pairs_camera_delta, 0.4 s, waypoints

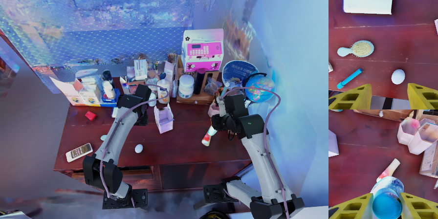R 239 48 809, -8 0 100, 99 -15 7, 27. L -137 54 866, -19 28 94, 98 4 19, 39. Camera 974, -1 -51 -86

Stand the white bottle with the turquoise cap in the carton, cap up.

R: position x=-124 y=-67 z=-16 rotation rx=+0.0 ry=-9.7 rz=-16.7 grip=-27 | L: position x=-83 y=+70 z=+29 rotation rx=-18.6 ry=+12.0 rz=+23.2 grip=-1
